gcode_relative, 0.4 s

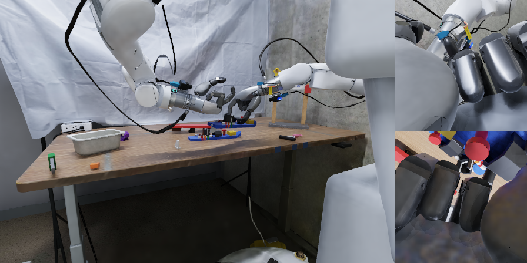R 386 31 103, 11 14 -98, -96 -24 -14, 41, tips -72 -141 220, -72 -193 221, -31 -144 124, -10 -148 122, 4 -150 111. L 330 114 244, -14 -72 68, -42 -58 -70, 28, tips -51 142 226, -49 179 226, -23 143 133, -3 147 129, 11 154 117. Camera -321 512 228, 90 -39 -20, -40 -92 0

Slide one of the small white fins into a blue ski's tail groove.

T1 G91 G1 X-24.1 Y17.0 Z-31.6 A-1.2 B5.4 C-3.6 S0.0
T2 G91 G1 X0.1 Y0.0 Z0.1 A0.0 B0.0 C0.0 S29.8
